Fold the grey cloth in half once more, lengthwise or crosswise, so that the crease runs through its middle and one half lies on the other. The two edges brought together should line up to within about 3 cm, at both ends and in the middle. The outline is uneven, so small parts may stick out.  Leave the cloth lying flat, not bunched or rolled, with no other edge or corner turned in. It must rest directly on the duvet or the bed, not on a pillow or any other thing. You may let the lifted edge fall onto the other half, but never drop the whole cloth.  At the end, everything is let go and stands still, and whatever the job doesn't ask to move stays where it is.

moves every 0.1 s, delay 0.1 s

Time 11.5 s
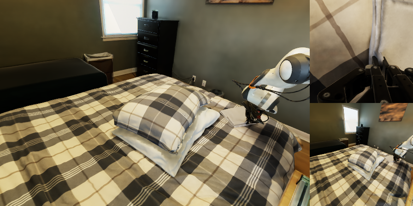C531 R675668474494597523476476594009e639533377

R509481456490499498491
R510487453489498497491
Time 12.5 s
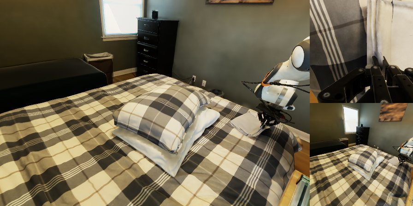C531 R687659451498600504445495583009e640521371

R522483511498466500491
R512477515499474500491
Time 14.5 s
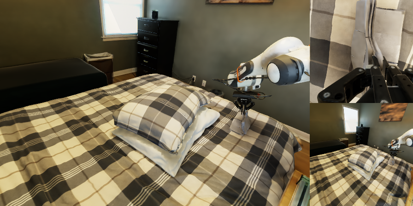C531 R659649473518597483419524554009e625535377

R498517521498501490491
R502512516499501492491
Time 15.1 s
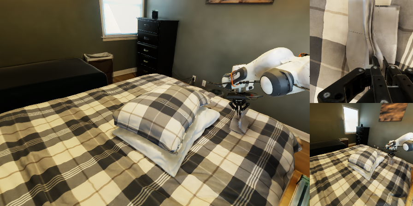C531 R657653477522596481420529553009e625545379

R505502507500501494491
R503502509501500495491
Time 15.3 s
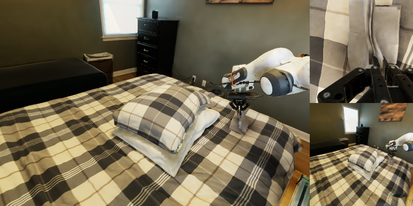C531 R658653477523595480421530553009e625545379

R501500510502500496491
R499498510502499497491
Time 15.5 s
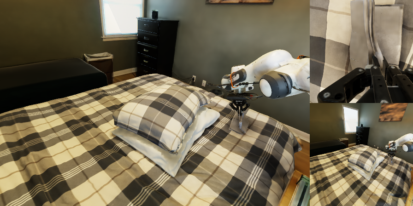C531 R658654477525595479422532554009e625547379

R499497508
R499498505
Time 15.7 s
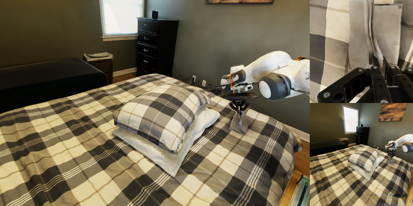C531 R658654478527594480423533554009e625548380

R499498502
R499497500
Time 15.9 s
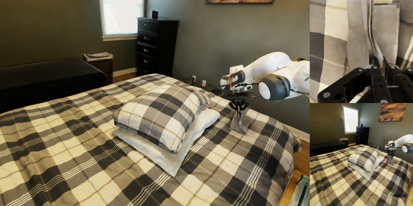C531 R658654479527594481423533554009e625549380

R499497500
R499498499
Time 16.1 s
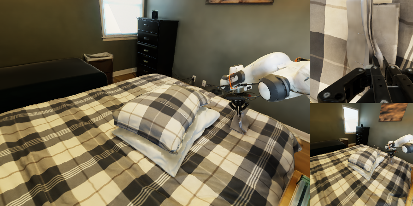C531 R658654479528594481422533554009e625549380

R499498499
R499498499
R499498499
R499498499
R499498499
R499498499
R499498499
R499498499
R499499499
hold
R500500498
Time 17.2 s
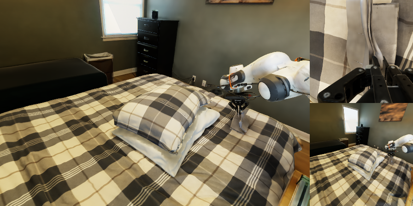C531 R658654480528594481422533554009e625549380

R500500498
R500500498
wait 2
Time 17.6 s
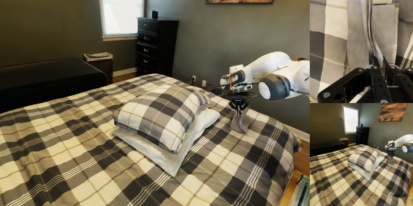C531 R658653479528594481423533554009e625549380

hold
hold
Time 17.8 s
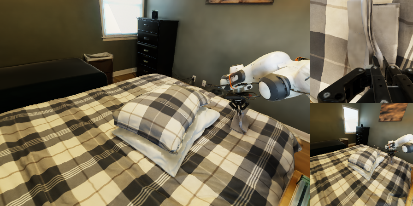C531 R658653479528594481423533554009e625549380

hold
hold
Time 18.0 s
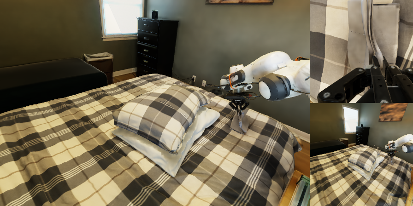C531 R658653479527594481423534554009e625549380

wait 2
R494503504
R489506508
R488509509
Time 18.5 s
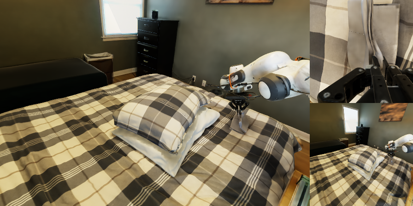C531 R658654479527594481422533554009e625549380

R490513509
R495513507
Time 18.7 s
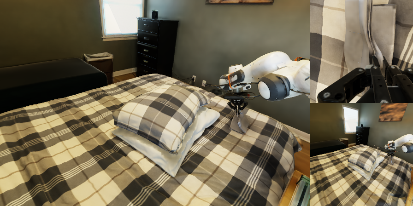C531 R656654480527595481422533553009e625549380

R498511506
R499508505
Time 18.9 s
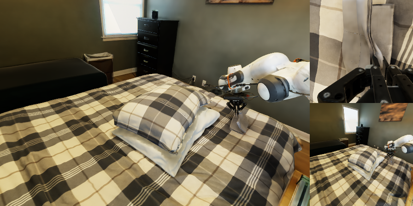C531 R655655480527595482421533552009e625550380

R500506504
R501506504
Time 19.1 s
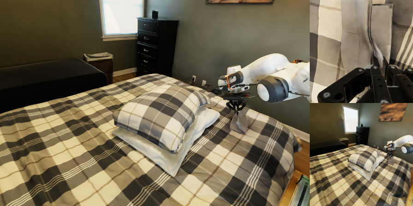C531 R654655481527595482421533552009e625551380

R501506504
R501505505
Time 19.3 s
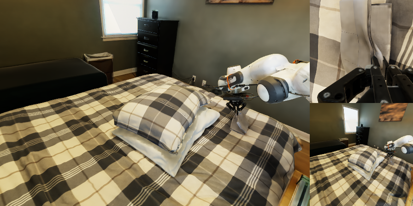C531 R655656480527594481422533552009e625552380

R499502508
R498500509
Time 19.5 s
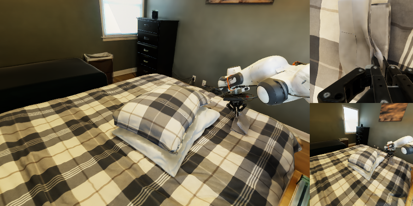C531 R655657479527594479422534553009e626553380

R497499509
R497499509
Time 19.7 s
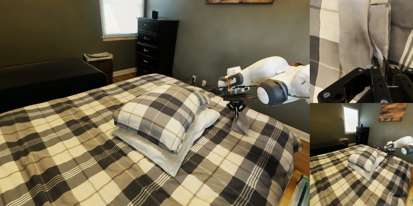C531 R655657479527594479423534553009e626554380

R497499508
R497499508
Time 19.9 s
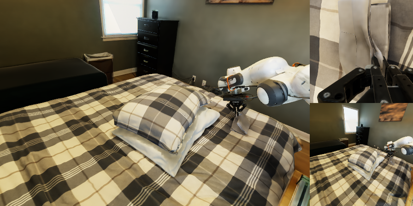C531 R655657479527594479423534553009e626555380

R497499508
R495496510503500501521
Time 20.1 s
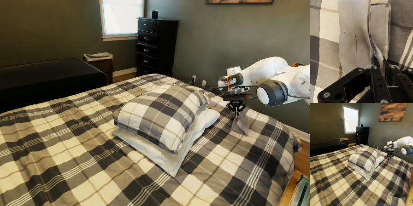C531 R655657479527594479423534553009e626555380

R492494512503500501521
R491493513503500501521
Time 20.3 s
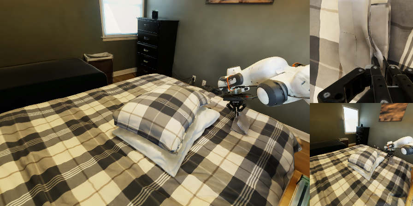C531 R655657479527594479423534553013e626555380

R489491514503500500513
R490475511504499502500
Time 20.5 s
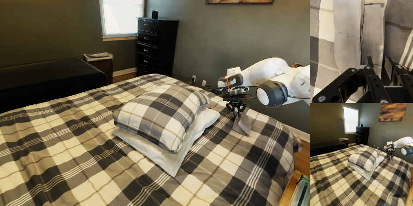C531 R655658479527594479423535554028e626556380

R491460507505499503500
R493437501507499506500
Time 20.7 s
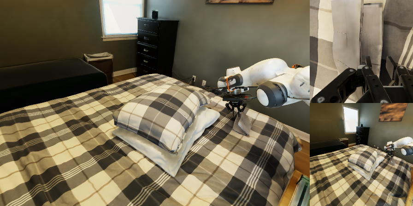C531 R655657480527594479423534554030e626555380

R493419494508499508500
R492410486508498509500
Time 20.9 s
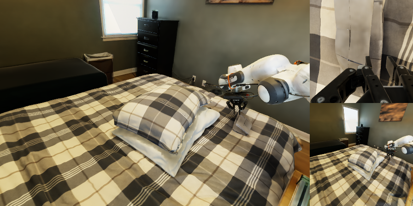C531 R656652481526595481423532555030e626550380

R490410480507497510500
R488427478506497509500
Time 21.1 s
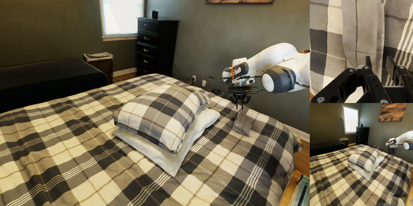C531 R657640481523596484423528557030e625539378

R488444480505497507500
R488466485505497505500
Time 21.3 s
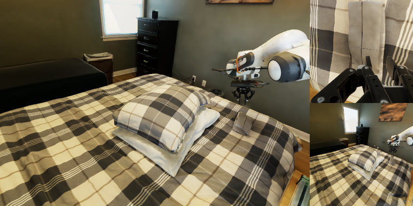C531 R657630479520597485422525557030e625529375

R489480491504497504500
R491487496504497503500
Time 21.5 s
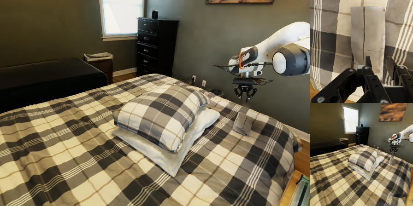C531 R656626476518597486421523557030e624524373

R492489499504497502500
R493487502505497502500
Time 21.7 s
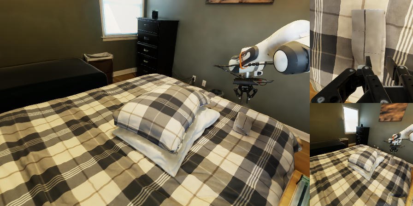C531 R656627475518597485421523557030e624522372

R492485504505497502500
R493485501503498502500
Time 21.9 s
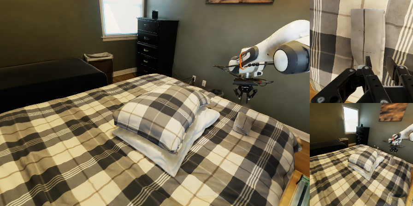C531 R655626476518597487421522557030e624522372

R495489499
R498496498
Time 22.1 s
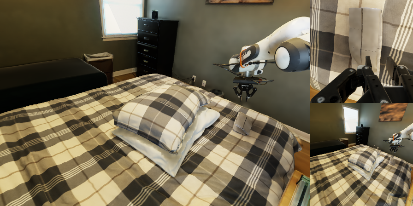C531 R654624476518598489420521556030e623520371

hold
R502504500
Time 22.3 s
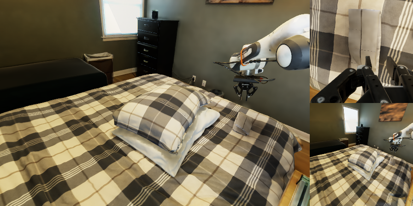C531 R653622475517598490419520556030e623518370

R501504502
R501502503
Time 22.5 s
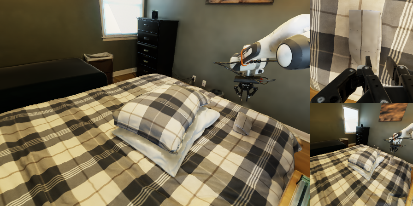C531 R654623475516598489419520556030e623518370

R500502504
R500501504
R500501504
R501501504
R501501504
R501502503
R501502503
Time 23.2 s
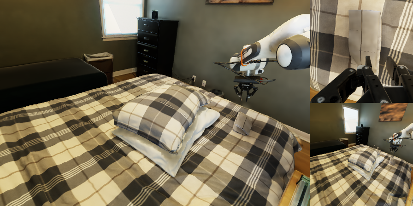C531 R653623475516598489419520556030e623518370

R501501502
hold
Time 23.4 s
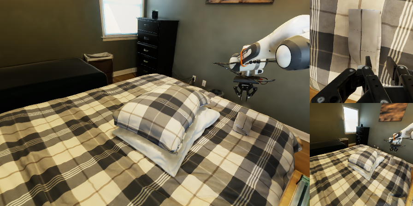C531 R654623476517598490419520556030e623519370

hold
hold
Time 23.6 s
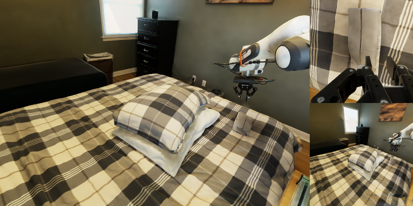C531 R654623476517598490419520556030e623519370

R500499498
R500500498
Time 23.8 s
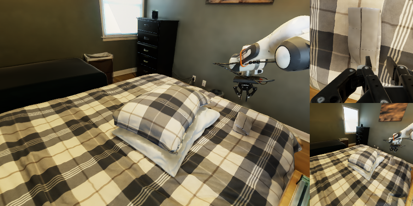C531 R654623476517598490419520556030e623519370

R500500498
R500500498
R499500498
R499500498
R499500498
hold
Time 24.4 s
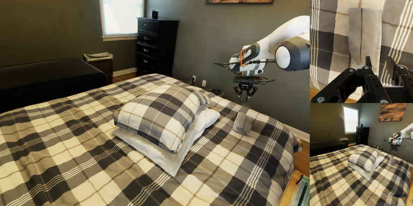C531 R654623476517598490419520556030e623519370

hold
hold
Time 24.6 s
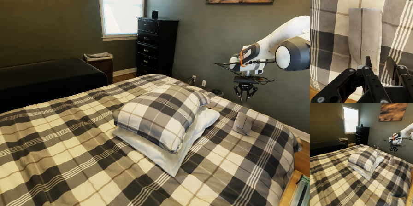C531 R654623476517598489420520556030e623519370

hold
hold
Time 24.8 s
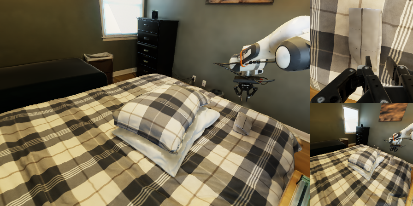C531 R654623476517598489420520556030e623519370

done
